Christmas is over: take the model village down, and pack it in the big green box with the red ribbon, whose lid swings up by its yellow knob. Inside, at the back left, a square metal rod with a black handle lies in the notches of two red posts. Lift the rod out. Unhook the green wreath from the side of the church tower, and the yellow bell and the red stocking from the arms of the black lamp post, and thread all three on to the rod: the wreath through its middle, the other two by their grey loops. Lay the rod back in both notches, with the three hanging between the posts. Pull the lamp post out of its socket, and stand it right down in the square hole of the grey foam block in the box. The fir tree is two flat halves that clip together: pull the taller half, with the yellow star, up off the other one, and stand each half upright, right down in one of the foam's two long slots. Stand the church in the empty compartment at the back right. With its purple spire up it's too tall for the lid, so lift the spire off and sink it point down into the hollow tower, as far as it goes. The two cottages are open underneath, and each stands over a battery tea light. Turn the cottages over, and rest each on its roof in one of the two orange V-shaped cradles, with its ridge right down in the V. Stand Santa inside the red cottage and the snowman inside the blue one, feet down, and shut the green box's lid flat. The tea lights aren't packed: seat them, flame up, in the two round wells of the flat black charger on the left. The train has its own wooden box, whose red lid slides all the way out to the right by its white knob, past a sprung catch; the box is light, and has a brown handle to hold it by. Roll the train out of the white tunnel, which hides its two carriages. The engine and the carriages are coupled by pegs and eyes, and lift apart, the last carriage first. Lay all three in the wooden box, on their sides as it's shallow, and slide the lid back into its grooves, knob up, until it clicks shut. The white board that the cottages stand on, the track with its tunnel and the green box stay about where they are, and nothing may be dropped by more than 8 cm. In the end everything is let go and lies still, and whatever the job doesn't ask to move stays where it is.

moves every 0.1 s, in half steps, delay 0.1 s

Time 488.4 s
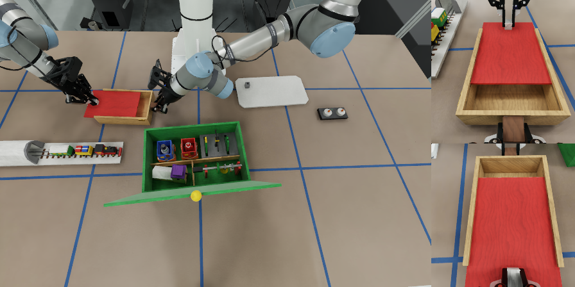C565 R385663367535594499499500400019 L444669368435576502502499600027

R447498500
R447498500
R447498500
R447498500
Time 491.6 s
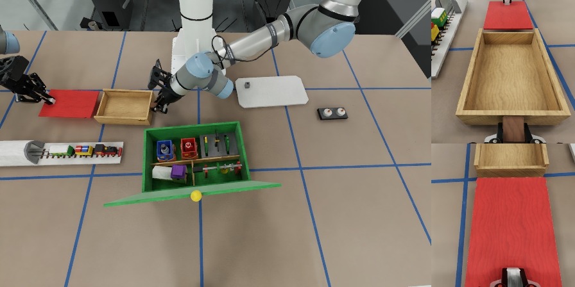C565 R342666368534594499499500400019 L444669368436576501502499600027

R500518500
R500516500
R500514500
R500514500
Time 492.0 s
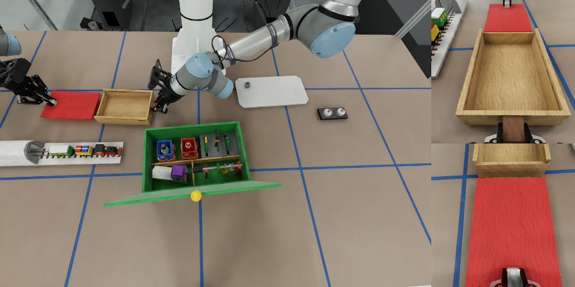C565 R342668368534594499499500400019 L444669368436576501502499600027

R500512500
R500512500
R500510500
R500510500
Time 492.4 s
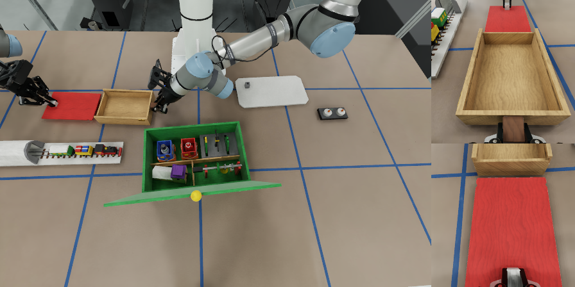C565 R342669368534594499499500400019 L444669368436576501502499600027

R500510500
R500508500
R500508500
R500508500
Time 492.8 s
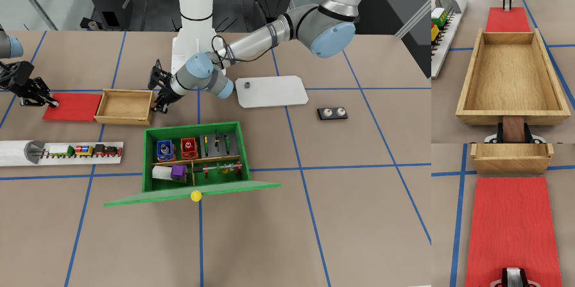C565 R342671368534594499499500400019 L444669368436576501502499600027

R500508500
R500508500
R500508500
R500508498
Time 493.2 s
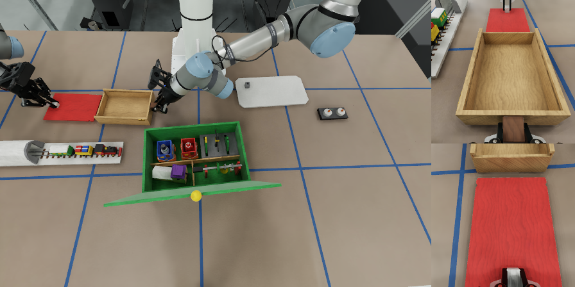C565 R342672368534594499499500400019 L444669368436576501502499600027

R500508498
R500506498
R500504500
hold
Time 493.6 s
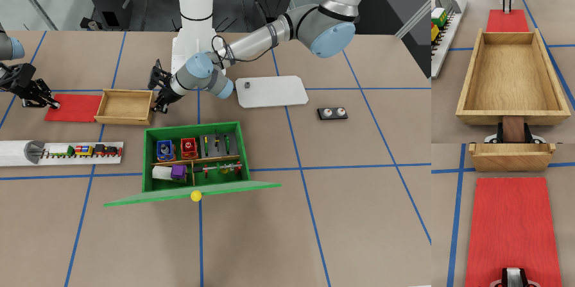C565 R342673368534594499499500400019 L444669368436576501502499600027

R500500500500500500519
R500500500500500500519
R500500500500500500519
R500500500500500500519
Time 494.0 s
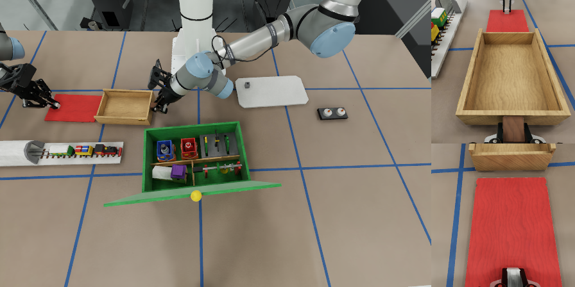C565 R342673368534594499499500400025 L444669368436576501502499600027

R500500500500500500513
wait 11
R492472501
R482444499
R488434486495514495535
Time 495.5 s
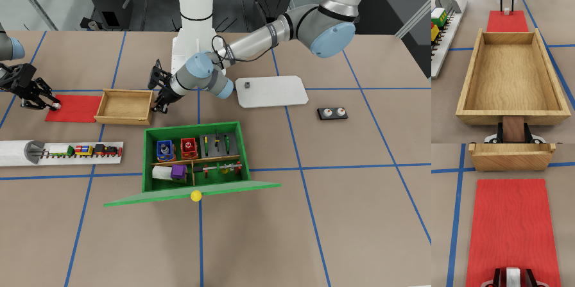C565 R341671368534594499499500400037 L444669368436576501502499600027

R497432473490528490535
R508448465486536485535
R520462459484542485535
R524476460485540483522
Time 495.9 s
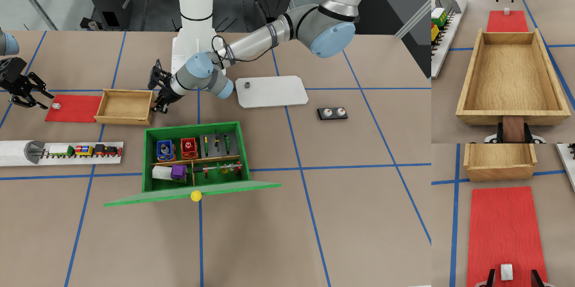C565 R341664364537592491488496401065 L444669368436576501502499600027

R528484460485540483507
R530490461485540483500
R527492462486540485500
R528494460486540485500
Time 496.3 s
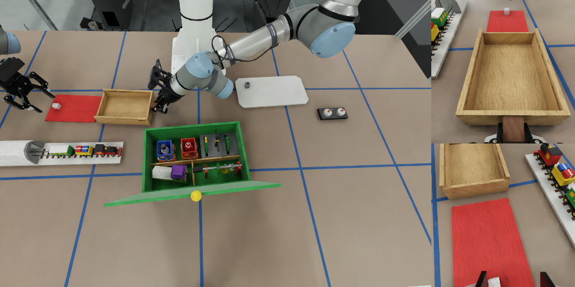C565 R345662359541589479471491405073 L444669368436576501502499600027

R528494460486540485500
R528494460486540485500
R528494460484540485500
R530496461485540483500
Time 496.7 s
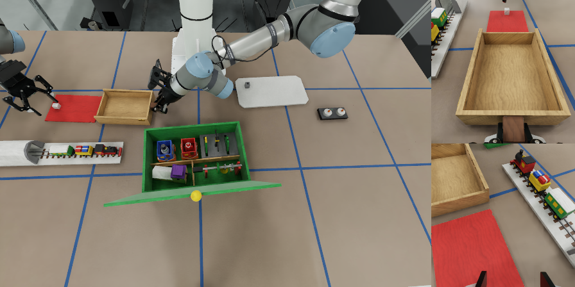C565 R348662354542585467455488412073 L444669368436576501502499600027

R527496462484540485500
R527496462485540483500
R527496462485540483500
R527496462486538485500
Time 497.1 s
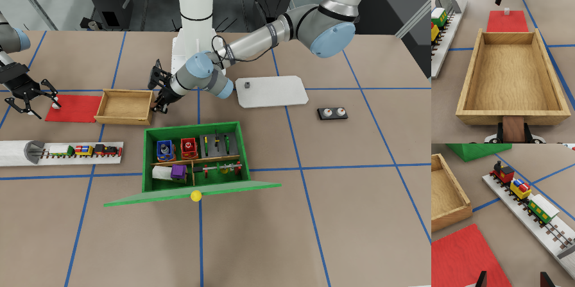C565 R351662350541579455440486421073 L444669368436576501502499600027

R527496462486540485500
R530496461484540485500
R530498461484540485500
R532496461485540483500
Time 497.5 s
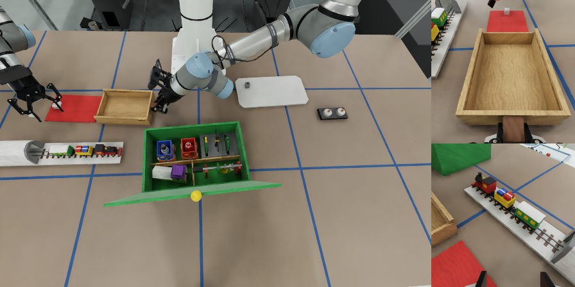C565 R355662345537574444427486433073 L444669368436576501502499600027

R532496461485540483500
R530496461485538483500
R530496461484538485500
R530498461484538485500
